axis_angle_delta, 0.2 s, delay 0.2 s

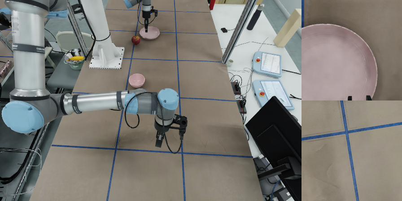R 452 -799 210, -6 -8 -99, -16 -98 9, 87. L 314 293 80, -2 -21 -98, 2 -98 21, 25. Camera 426 -1123 1004, -3 56 -83, 100 5 0

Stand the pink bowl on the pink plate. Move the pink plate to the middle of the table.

right gripper: 8.8
left position: 2.8 13.4 -1.4; rotation: -0.99 -0.10 -0.14 9.1; gripper: 2.5
